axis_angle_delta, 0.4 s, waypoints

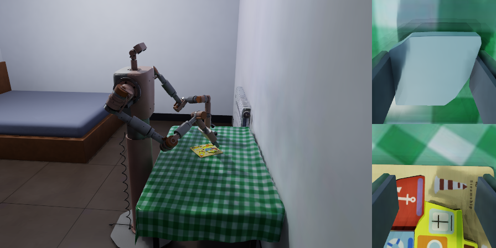R 538 35 53, 50 28 -82, 50 -86 1, 44. L 475 269 31, 2 -5 -100, -1 -100 5, 40. Camera 513 -1776 863, -10 93 -34, 99 10 0

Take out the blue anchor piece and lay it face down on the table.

right position: 0.1 -0.1 -0.5; rotation: -0.78 0.43 -0.46 1.2; gripper: 4.2
left position: 0.0 0.1 -0.5; rotation: 1.00 0.01 0.02 1.4; gripper: 3.5
